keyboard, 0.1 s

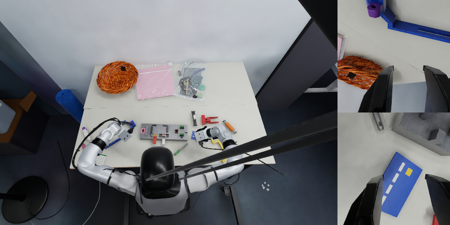R 157 979 390, -49 85 17, -31 -36 88, 40. L -301 909 431, -17 85 51, -73 24 -64, 28. Camera 1046, -1 87 49, 100 2 0

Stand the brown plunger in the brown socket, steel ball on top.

R> d7 w3 l3 L> a12 r7 s2 i1 q2 l2 x1
